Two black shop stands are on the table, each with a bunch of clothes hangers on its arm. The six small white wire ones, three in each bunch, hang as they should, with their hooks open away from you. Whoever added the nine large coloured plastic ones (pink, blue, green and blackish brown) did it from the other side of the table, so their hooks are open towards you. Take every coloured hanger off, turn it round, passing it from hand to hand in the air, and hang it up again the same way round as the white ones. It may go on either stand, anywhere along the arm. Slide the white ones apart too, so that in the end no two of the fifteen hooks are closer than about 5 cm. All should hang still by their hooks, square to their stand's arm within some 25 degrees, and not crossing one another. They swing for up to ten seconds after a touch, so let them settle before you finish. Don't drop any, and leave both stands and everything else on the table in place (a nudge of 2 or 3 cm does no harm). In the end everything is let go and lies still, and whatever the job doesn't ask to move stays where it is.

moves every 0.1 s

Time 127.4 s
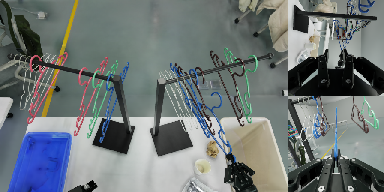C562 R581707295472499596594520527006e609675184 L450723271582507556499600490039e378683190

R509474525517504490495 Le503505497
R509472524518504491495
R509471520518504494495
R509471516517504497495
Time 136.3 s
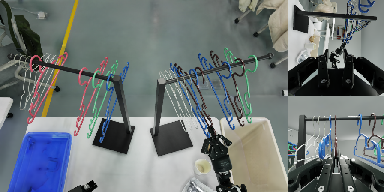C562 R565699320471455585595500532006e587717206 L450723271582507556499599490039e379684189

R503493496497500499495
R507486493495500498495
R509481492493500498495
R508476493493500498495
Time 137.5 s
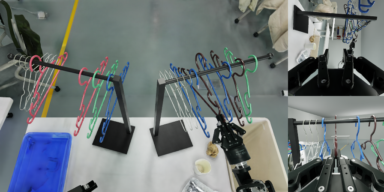C562 R569681324469486594595503532006e603702206 L450723271582507556499599490039e379684189

R503508501494500498495
R505513493494500498495
R507514488494500499495
R508516482495499500495
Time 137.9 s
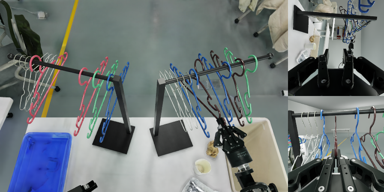C562 R570686321468494595595505532006e604699203 L450723271582507556499599490039e379684189

R509517478495499501495
R510520473493499503495
R510522471492499504495
R507517480494499502495
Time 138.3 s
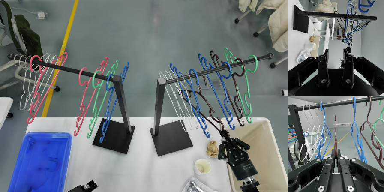C562 R574693311466501594594511533006e605696192 L450723271582507556499599490039e379684189

R506519481492499504495
R506522477489498506495
R506523477489498506495
R504524478488498507495
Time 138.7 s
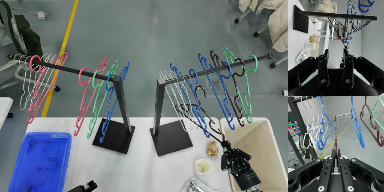C562 R575701303463511592591524534006e604692184 L450723271582507556499599490039e379684189

R503527476486497510495
R502518484490498506495
R502517486490498506495
R498520483488496510495
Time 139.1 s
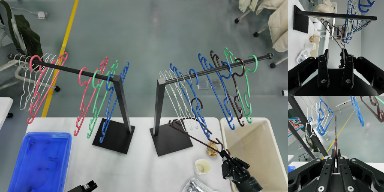C562 R575710295457520588586540533006e604688180 L450723271582507556499599490039e379684189

R494522482486496512495
R489519484487495513495
R483515486488494514495
R481513489488494514495
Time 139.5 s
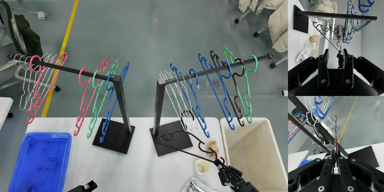C562 R569717289446527580573562529006e604687179 L450723271582507556499599490039e379684189

R478509492489493515495
R477507493490493515495
R477506495491494515495
R477505496490494515495
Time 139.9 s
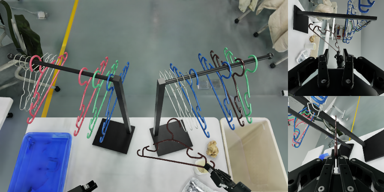C562 R559721285433525570554580524006e606688183 L450723271582507556499599490039e379684189

R477504498490494515495
R477503499490494515495e507500519
R477503501490495515495e508498521
R478503501490494513495
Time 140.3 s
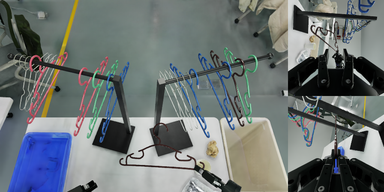C562 R549723284422519560533593514006e607690190 L450723271582507556499599490039e379684189

R477502502489494513495
R479501503490495514495
R487500503494497509495e504499517
R489500503495498507495e506494518
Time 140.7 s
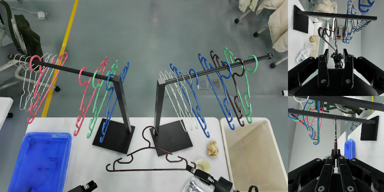C562 R541724284416513553517599503006e607693196 L450723271582507556499599490039e379684189

R490501502495497506495
R489501502495497507495
R491500503495498506495
R495499502497499504495e504495512
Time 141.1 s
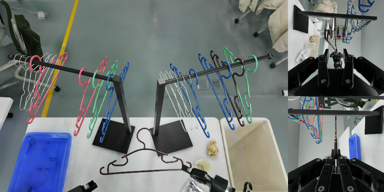C562 R537724284413509549508600496006e607694201 L450723271582507556499599490039e379684189

R496500502499499503495e505492512
R497501502498498502495
R496499503497499503495
R495499502497499504495
